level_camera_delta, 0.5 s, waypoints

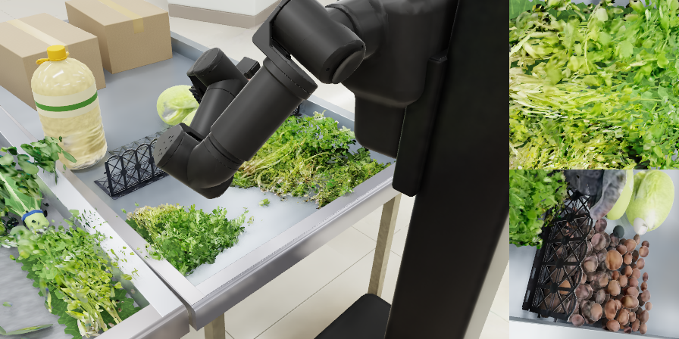R 265 599 1413, -68 61 42, 53 1 85, 108. L -14 698 1178, 35 84 40, 74 2 -68, 53. Camera 846, 0 56 83, 100 0 0

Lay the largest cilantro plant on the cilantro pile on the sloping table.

L553560548496512502499
